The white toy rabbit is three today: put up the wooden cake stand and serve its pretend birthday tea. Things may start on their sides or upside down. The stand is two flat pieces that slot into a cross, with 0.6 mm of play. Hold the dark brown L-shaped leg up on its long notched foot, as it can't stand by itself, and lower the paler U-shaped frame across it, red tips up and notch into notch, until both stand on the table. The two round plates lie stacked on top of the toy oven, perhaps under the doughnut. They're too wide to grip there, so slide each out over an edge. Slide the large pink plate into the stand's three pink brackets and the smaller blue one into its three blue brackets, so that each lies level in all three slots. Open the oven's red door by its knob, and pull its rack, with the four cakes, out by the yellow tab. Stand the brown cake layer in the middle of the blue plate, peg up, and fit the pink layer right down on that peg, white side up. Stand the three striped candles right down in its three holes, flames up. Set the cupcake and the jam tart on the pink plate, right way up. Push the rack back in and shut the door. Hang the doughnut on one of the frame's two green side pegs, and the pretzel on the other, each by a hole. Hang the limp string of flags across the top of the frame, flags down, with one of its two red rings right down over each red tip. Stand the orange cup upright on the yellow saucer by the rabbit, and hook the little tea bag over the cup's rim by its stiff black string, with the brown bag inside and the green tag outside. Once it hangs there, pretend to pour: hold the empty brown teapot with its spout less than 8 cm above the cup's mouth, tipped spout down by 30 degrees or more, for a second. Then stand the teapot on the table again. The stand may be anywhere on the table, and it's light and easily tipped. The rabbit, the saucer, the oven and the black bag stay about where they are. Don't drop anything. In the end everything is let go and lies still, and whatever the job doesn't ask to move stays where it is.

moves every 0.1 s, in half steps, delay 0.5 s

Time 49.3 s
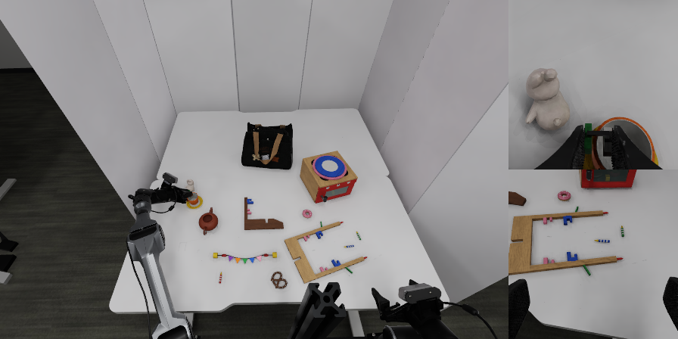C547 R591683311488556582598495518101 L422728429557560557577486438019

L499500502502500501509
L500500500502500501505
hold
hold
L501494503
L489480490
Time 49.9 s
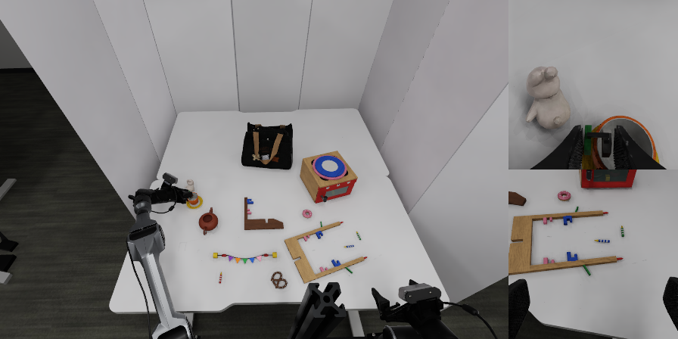C547 R591683311488556582598495518101 L422728429556560557577487438026

L474464479
L468452465499500502500
L465444457
L501448445496508509500
L536456437492516516500
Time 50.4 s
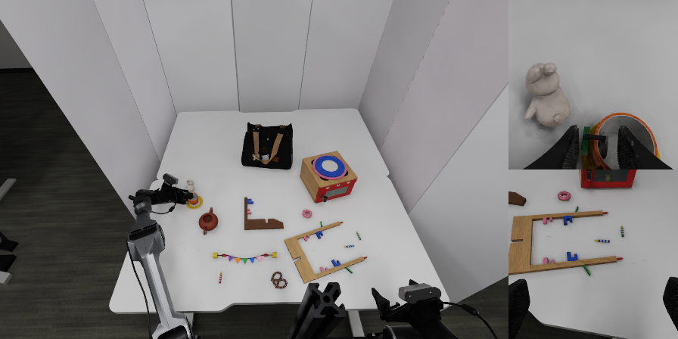C547 R591683311488556582598495518101 L422729428556560557577487438028

L557470430492522521500
L568482426492526523500
L558496434495522520516
L543506443496518518516
L533516449497514516529
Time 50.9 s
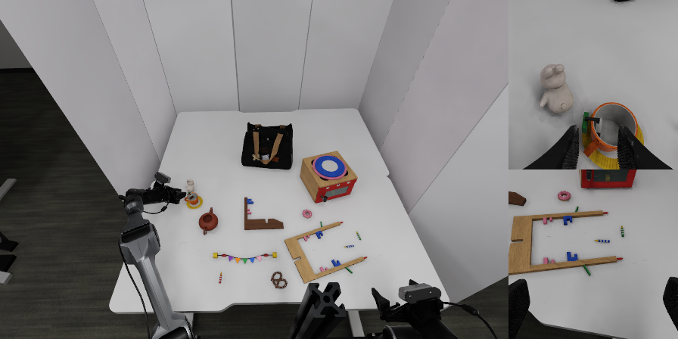C547 R591683311488556582598495518101 L418720421555561557578488438028

L528520451497514516522
L529526452498514514531
L529528452498514514522
L531532448496516514524
L529532443496516514514
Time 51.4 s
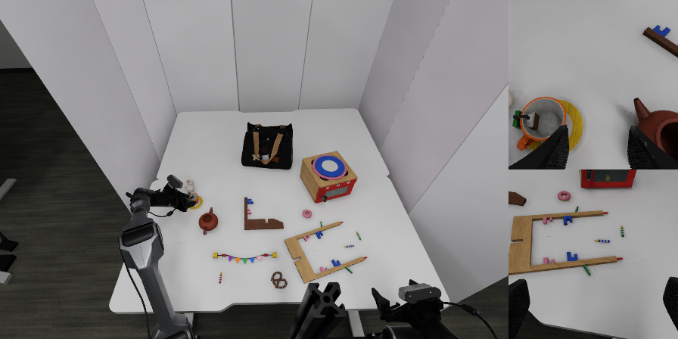C547 R591683311488556582598495518101 L431716409555569546569493428043

L527530442498516514507
L525530443498516514500
L514518465499512511500
L504508482499506506500
L499502493
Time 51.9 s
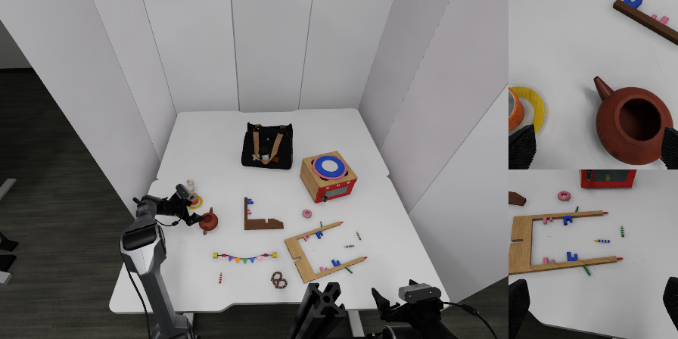C547 R591683311488556582598495518101 L438722398553576539562497422095

L498500495
L498500495
L498500495
L499500497
L499502497
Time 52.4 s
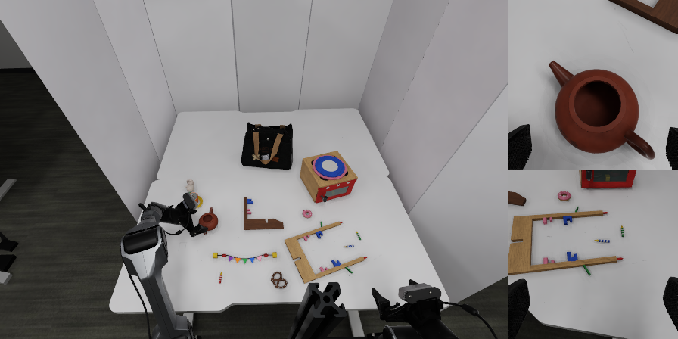C547 R591683311488556582598495518101 L442726390551579534556500417099

hold
hold
hold
hold
L512514512
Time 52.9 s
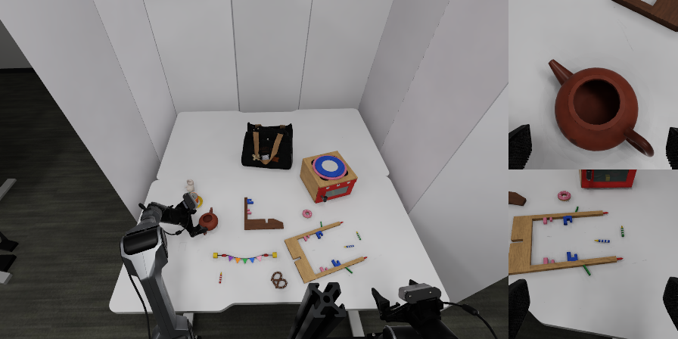C547 R591683311488556582598495518101 L441726390550579534556500417099

L526530524
L532540531
L535546534
L526542530
L519538525
L509524518
L504512515
L501506512
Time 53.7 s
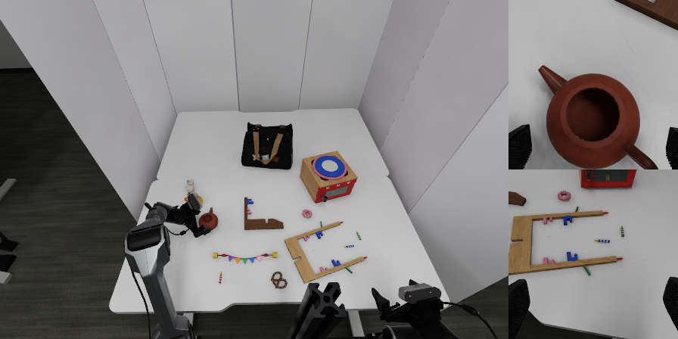C547 R591683311488556582598495518101 L445730391550580533555500416099

L501504512
L502504510
L502504510
L501502507
hold
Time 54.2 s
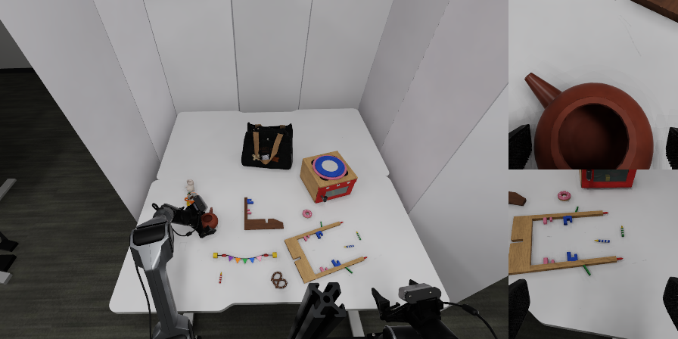C547 R591683311488556582598495518101 L448735394550580533555500416099

hold
hold
hold
hold
L498502499500498500473
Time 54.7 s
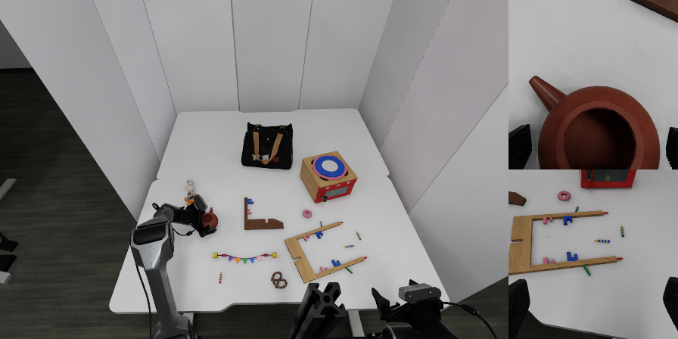C547 R591683311488556582598495518101 L448736395550580534555500417099

L498500499498498499473
L498476499498498499486
L498450499501498498488
L497438505501488498488
L498432513503478499488
L496444527503458499490
L491456538500442500490
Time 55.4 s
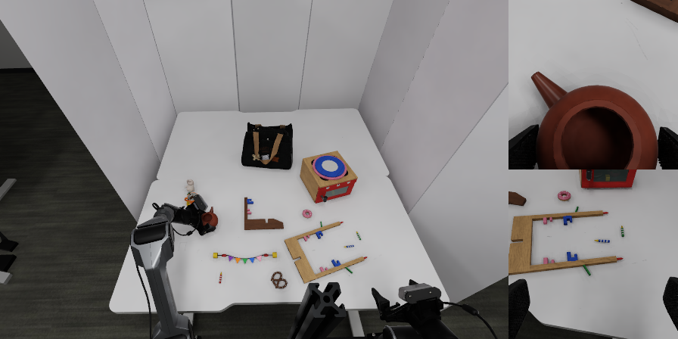C547 R591683311488556582598495518101 L448736395550580534556500417085

L487466542500430500490
L485468546501424498490
L482466547503422499490
L479462550504422502490
L479462545504428502490
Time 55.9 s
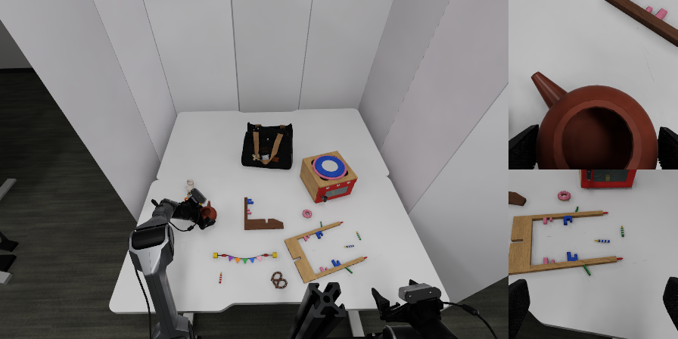C547 R591683311488556582598495518101 L448727398544580541569499427085

L482462538508446502490
L482462538508452502490
L485466533508462502490
L485466537508454502490
L486474529505464503490
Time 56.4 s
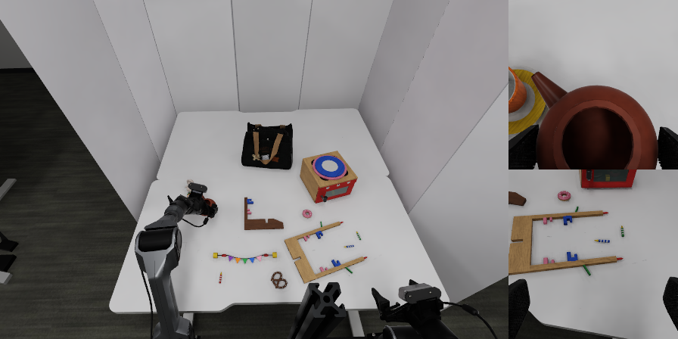C547 R591683311488556582598495518101 L446725407518582555596498472085

L484474534504452502490
L481470540504440502490
L479466545504428502490
L477464544505426503490
L477464540505428504490
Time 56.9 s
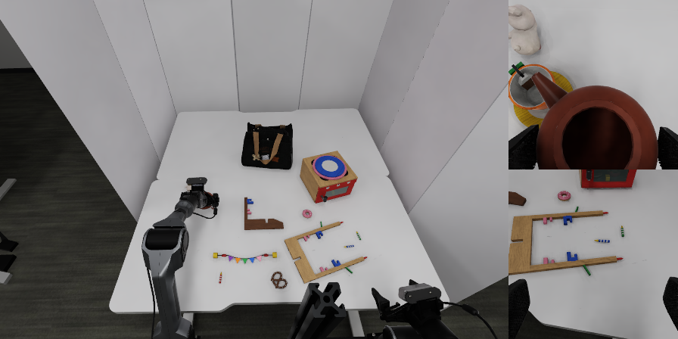C547 R591683311488556582598495518101 L443721413498581558600500504085

L479468530503440504490
L481472522503452504490
L484478510503472504490
L485482504503486504490
L488482503502496505490
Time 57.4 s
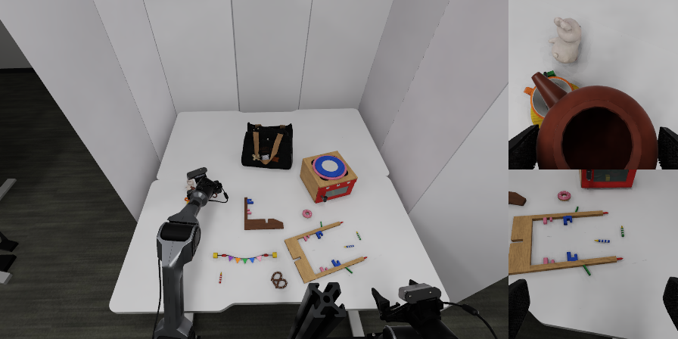C547 R591683311488556582598495518101 L441718422472581552588500547085

L489482504504498506490
L489480504505500504490
L491480505505500504490
L492484503
L495486502
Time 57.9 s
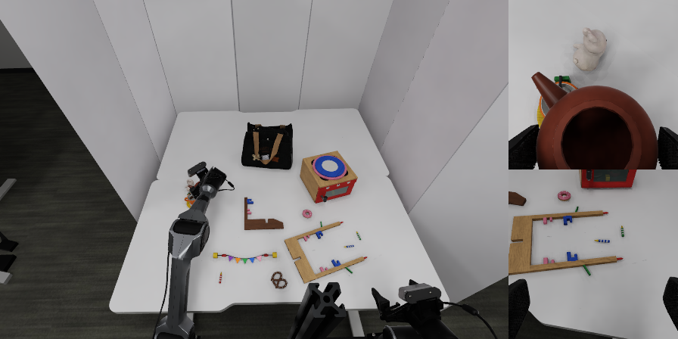C547 R591683311488556582598495518101 L440716425460581543574501567085

L496488503
L497490501
L500492500
L500496500
hold
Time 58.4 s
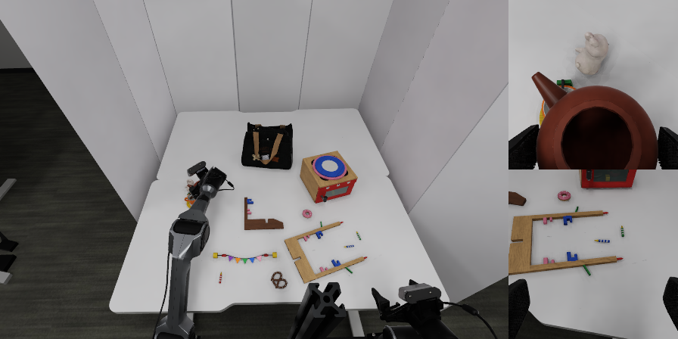C547 R591683311488556582598495518101 L439716425459580543574502567085

hold
hold
L500502500501500485490
L500502500502498468490
L502500501503498451490
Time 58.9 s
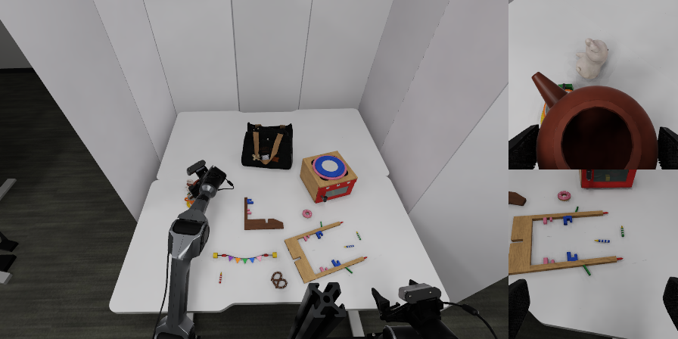C547 R591683311488556582598495518101 L439714426458580544574502567085

L504500502506498441490
L508500502506498436490
L512500503507498435490
L515500505507500433490
L515498505507500433490
L515498505508500442490
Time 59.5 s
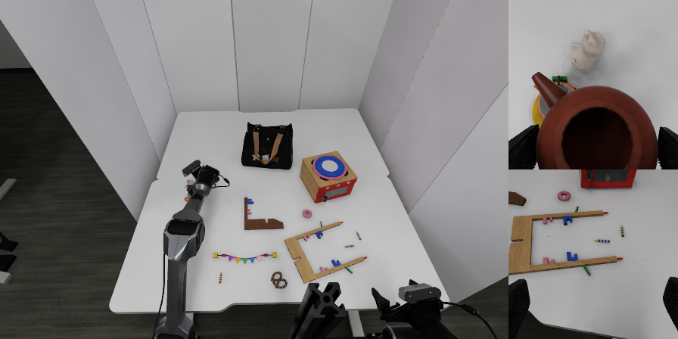C547 R591683311488556582598495518101 L438714425472585544571488569085

L515498505505500452490
L514498504506500469490
L512502503503502484490
L511506501500502491490
L507502503
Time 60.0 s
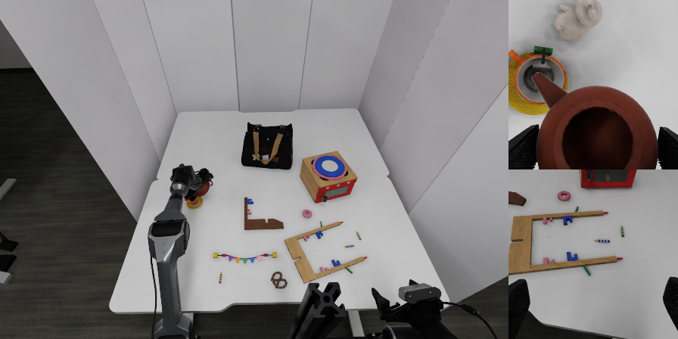C547 R591683311488556582598495518101 L439715425506589546558460571085

L505504503
L505504503
L504504502
L502504501
L499504502
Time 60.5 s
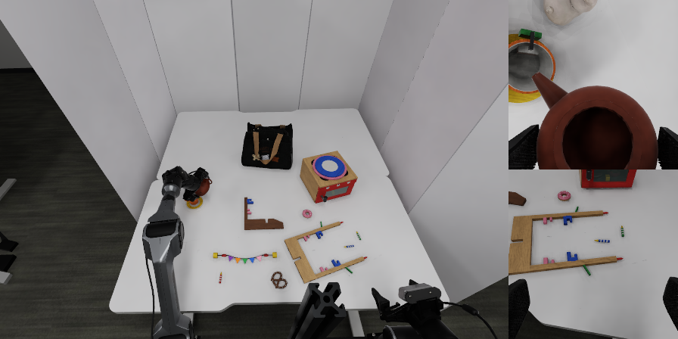C547 R591683311488556582598495518101 L440714425523585548548447570085

hold
hold
hold
hold
hold
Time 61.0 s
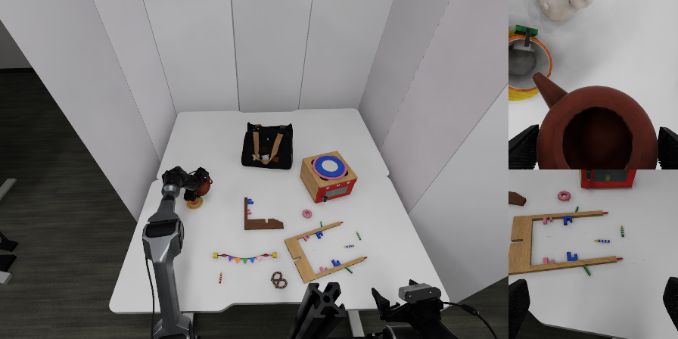C547 R591683311488556582598495518101 L441714425524584549547446570085

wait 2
L502500501500500518490
L502498501500500533490
L499496502500498551490
L500490504503498563490
L497484507505498569490
L492484507506498571490
L490484506506498571490
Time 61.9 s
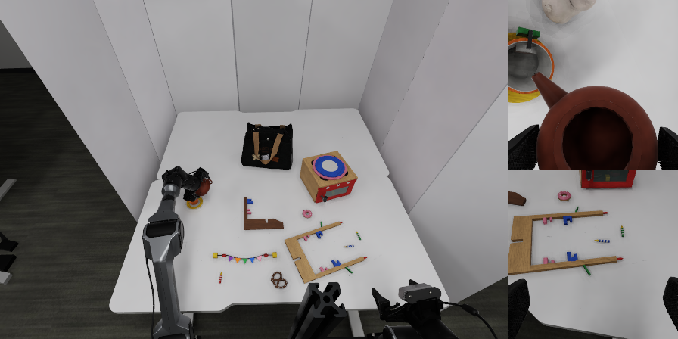C547 R591683311488556582598495518101 L440715425522585548549448570085

L489486504503498572490
L493498497499506559490
L497504492495514548490
L502510481492532527490
L507518470488546512490
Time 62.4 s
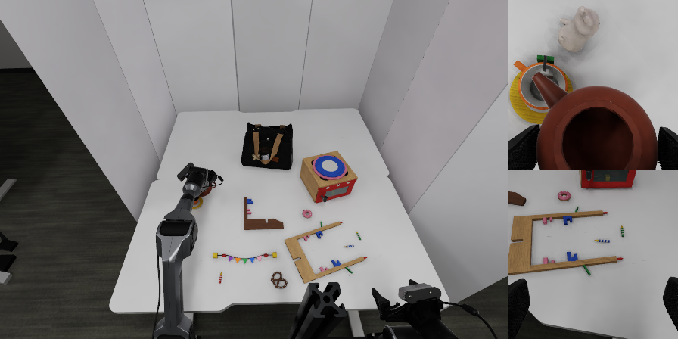C547 R591683311488556582598495518101 L440715425484587547567475570085

L513516464491554505490
L515504463498554499490
L520512452503560499490
L524524440507566499490
L523534438510560498490
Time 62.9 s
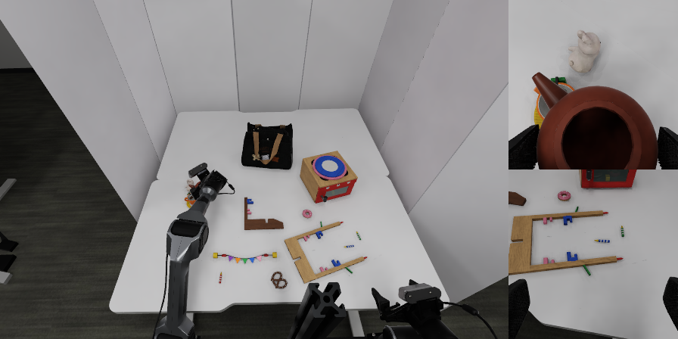C547 R591683311488556582598495518101 L441716423462579548579501561085

L519538441512552499490
L520536434516546499490
L519534423520544500490
L516534439520532500490
L513536458516522499490
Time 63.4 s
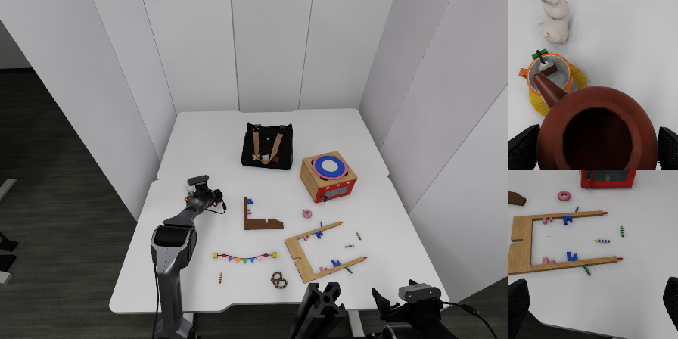C547 R591683311488556582598495518101 L444722412484582555597502525085

L509528485512512499490
L506524496508504497490
L505520498
L504512497
L504506495
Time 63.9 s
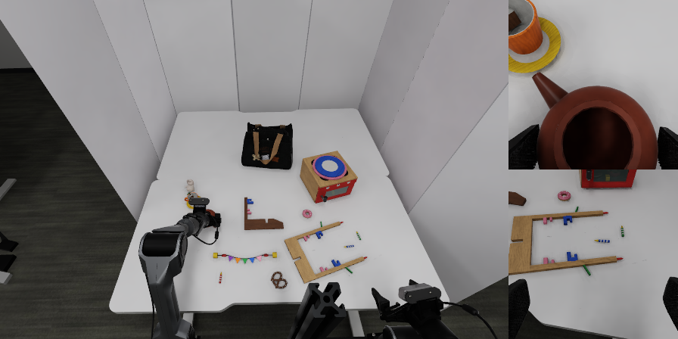C547 R591683311488556582598495518101 L446732397503578562600500495085

L504506495
L504506495
L504506495
L504506495
L503506495
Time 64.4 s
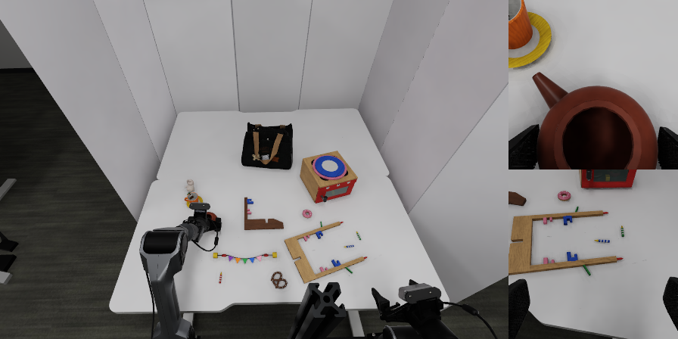C547 R591683311488556582598495518101 L447735396505576565600500492085

L502506496
L500506496
L500506496
L500506496
L500506496
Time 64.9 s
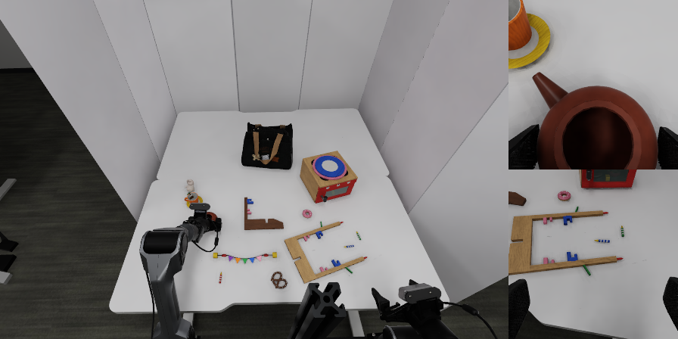C547 R591683311488556582598495518101 L447735396506575566600500492085

L499504497
L499504497
L499504497
L499504497
L499504497
L501504498
L501504498
L499504497
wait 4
L501502498500500500514
L501502498500500500514
L500502500500500500510
L499488506
L498468495
L497452479
L498438471502500501500
